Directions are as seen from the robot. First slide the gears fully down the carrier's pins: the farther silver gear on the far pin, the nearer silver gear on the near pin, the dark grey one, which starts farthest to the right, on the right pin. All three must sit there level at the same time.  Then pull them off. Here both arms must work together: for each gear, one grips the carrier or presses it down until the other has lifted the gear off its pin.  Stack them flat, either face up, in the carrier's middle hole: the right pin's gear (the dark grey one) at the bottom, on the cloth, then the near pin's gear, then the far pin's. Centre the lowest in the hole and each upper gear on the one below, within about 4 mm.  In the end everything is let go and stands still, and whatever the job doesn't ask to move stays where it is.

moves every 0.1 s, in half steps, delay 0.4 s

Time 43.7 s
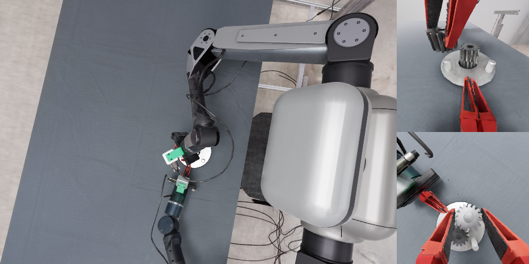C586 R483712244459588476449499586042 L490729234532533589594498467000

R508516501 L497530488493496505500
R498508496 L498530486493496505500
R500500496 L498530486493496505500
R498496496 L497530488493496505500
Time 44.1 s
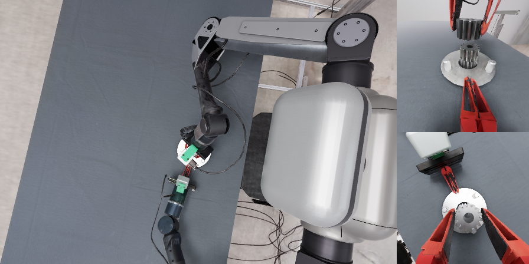C586 R494712246468588465426499567042 L490729234532533589594498467000

R498496496 L497530488493498505500
R498496496 L497530488493498505500
R498496496 L498530486493496505500
R500496496 L498530486493496507500
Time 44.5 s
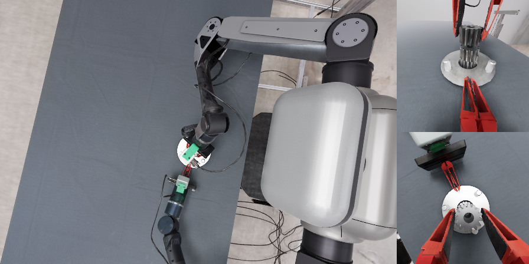C586 R495714246469588464425500566042 L490729234532533589594498467000

R500496498 L498530486493496507500
L499530488493498505500
L499530488493498505500
L497530488493498505500
R500502498 L498530486493496505500
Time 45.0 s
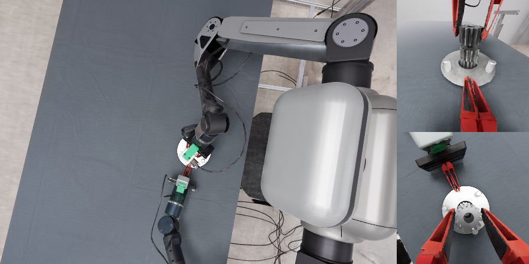C586 R495713246468588464425500566042 L490729234532533589594498467000

R503508494 L498530486493496505500
R502514496 L498530486493498505500
R502518498 L499530488493498505500
R502514500 L498530486493496505500
R502508502 L498530486493496505500
R502504502 L497530488493498505500
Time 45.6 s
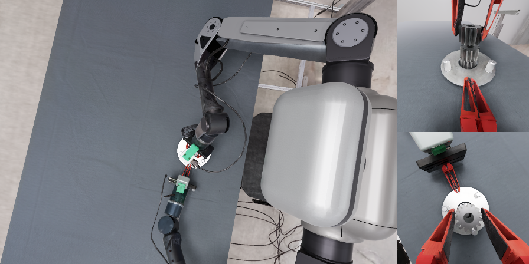C586 R494713246468587464425499566042 L490729234532533589594498467000

L499530488493498505500
L498530486493496505500
L498530486493496505500
L498530486493496505500
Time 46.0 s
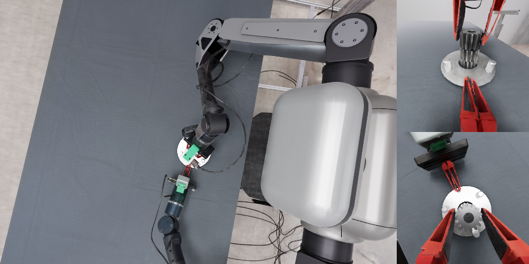C586 R495715245468587463425500566042 L490729234532533589594498467000

L497530488493498505500
L499530488493498505500
R498500500500502500524 L496492485496498503500
R498500500500502500524 L494454483500500500500
R503480504500500500521 L485436458502500500521
R509458509 L470436434500500502521
R519442522500498500505 L460444411498498504540
R528440538500500500505 L457444402498496504528
R536438553502502500509 L464456415498496504528
R541434561502502500507 L468466432498496504516
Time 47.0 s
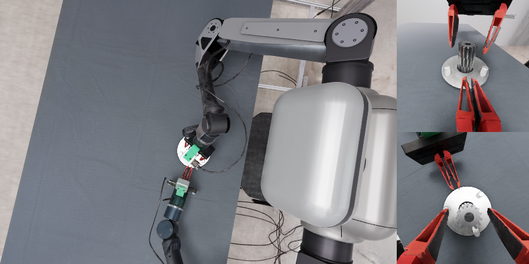C586 R496713245468587463424500565065 L490722230533533589594497466012

R534444550502500500507 L480482461498498504508
R523460541 L488492484
R509480523 L495496495
R503494510 L496498498
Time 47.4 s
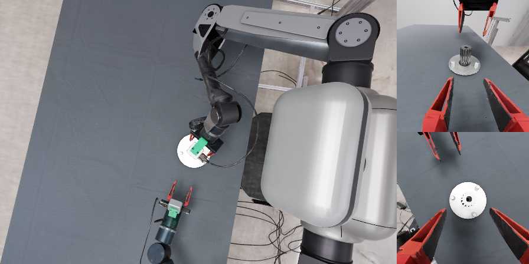C586 R503700251469587462424501565074 L484713215533533589594496467056

R500500504
hold
hold
hold
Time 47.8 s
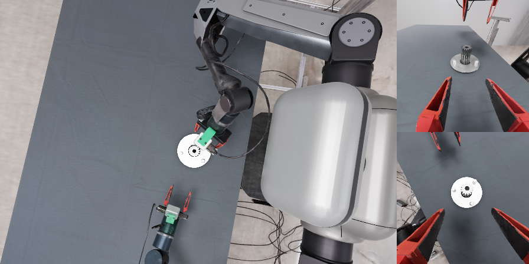C586 R507694257468587462423500564079 L483712212532534589594497467060

hold
hold
hold
hold
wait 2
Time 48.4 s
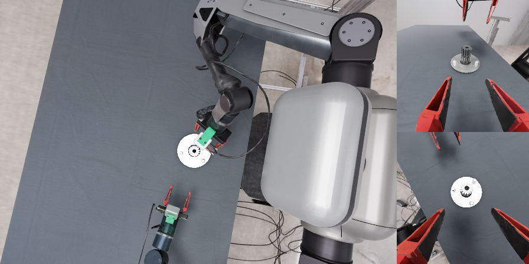C586 R507693258469587463424500565079 L483711212532534589594497467060

hold
hold
hold
hold
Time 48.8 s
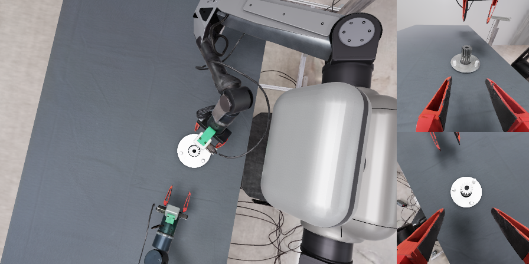C586 R507693258469587463424500565079 L483711212532534589594498467060

hold
hold
hold
hold
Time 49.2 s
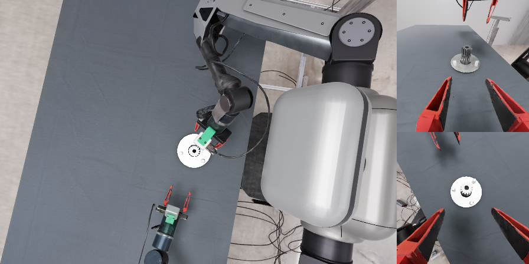C586 R507694258469587463424500565079 L483711212532534589594498467060

done
